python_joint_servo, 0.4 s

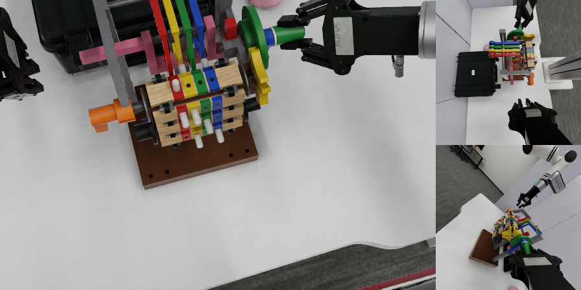R joints 14 90 -111 -72 -55 -46 32, 410 -101 256, 44 82 -37, 64 0 76, 20. L joints -67 -89 91 55 -59 -106 65, 420 182 284, 2 -17 -99, -100 -1 -2, 18. Camera 110 69 822, 32 -9 -94, -27 -96 0
right.servo_j([0.251, 1.567, -1.939, -1.261, -0.953, -0.808, 0.555])
right.gripper.move(0.020)
left.servo_j([-1.172, -1.549, 1.595, 0.968, -1.022, -1.848, 1.141])
left.gripper.move(0.018)

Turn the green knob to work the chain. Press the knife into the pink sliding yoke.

right.servo_j([0.270, 1.563, -1.934, -1.250, -0.949, -0.811, 0.564])
right.gripper.move(0.007)
left.gripper.move(0.017)
